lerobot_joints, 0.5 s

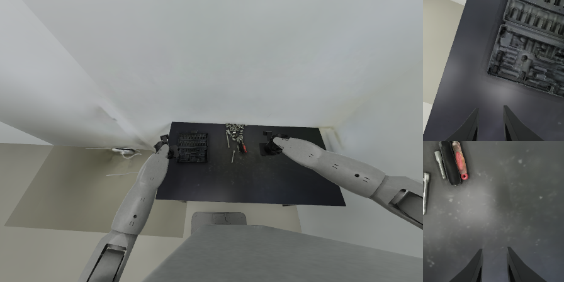R joints -33 -52 69 95 -110 -35 -52, 498 -246 190, 19 0 -98, 0 -100 0, 23. L joints -6 24 -10 -99 77 54 -59, 479 304 191, 29 9 -95, 30 -95 0, 22. Torso joints -37. Base. Head 0 63. Camera 162 57 976, 46 1 -89, 1 -100 -1
{"right_j1.pos": -33.1, "right_j2.pos": -52.0, "right_j3.pos": 69.5, "right_j4.pos": 95.0, "right_j5.pos": -109.9, "right_j6.pos": -35.4, "right_j7.pos": -52.2, "right_grip.pos": 25, "left_j1.pos": -6.4, "left_j2.pos": 24.1, "left_j3.pos": -10.2, "left_j4.pos": -99.1, "left_j5.pos": 77.4, "left_j6.pos": 54.0, "left_j7.pos": -59.4, "left_grip.pos": 25, "t1.pos": -36.9, "forward.pos": 0.0, "left.pos": 0.0, "turn_left.pos": 0.0, "pan.pos": 0.0, "tilt.pos": 62.6}

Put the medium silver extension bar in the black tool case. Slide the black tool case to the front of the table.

{"right_j1.pos": -32.9, "right_j2.pos": -50.1, "right_j3.pos": 69.6, "right_j4.pos": 93.6, "right_j5.pos": -108.8, "right_j6.pos": -32.8, "right_j7.pos": -52.8, "right_grip.pos": 25, "left_j1.pos": -6.0, "left_j2.pos": 27.1, "left_j3.pos": -14.5, "left_j4.pos": -96.8, "left_j5.pos": 71.2, "left_j6.pos": 49.9, "left_j7.pos": -48.1, "left_grip.pos": 25, "t1.pos": -36.9, "forward.pos": 1.5, "left.pos": 0.6, "turn_left.pos": 0.0, "pan.pos": 0.0, "tilt.pos": 62.6}
